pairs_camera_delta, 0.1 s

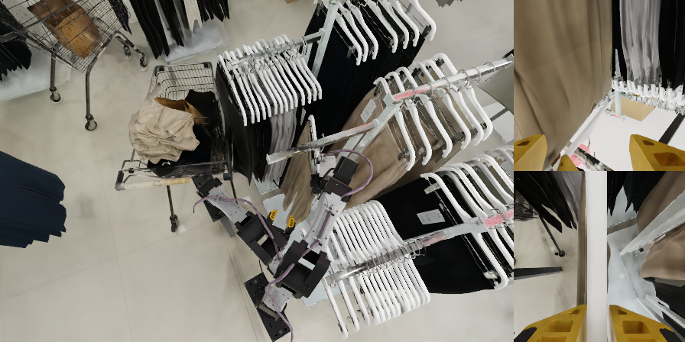R 226 31 1000, -4 -14 99, 100 -3 4, 12. L 104 176 1099, 37 -80 47, -92 -39 6, 53. Camera 2122, 0 -36 -93

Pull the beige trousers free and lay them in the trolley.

R: position x=-27 y=+7 z=-10 rotation rx=-0.1 ry=+4.0 rz=+8.3 grip=-12 | L: position x=+0 y=+0 z=+0 grip=+1
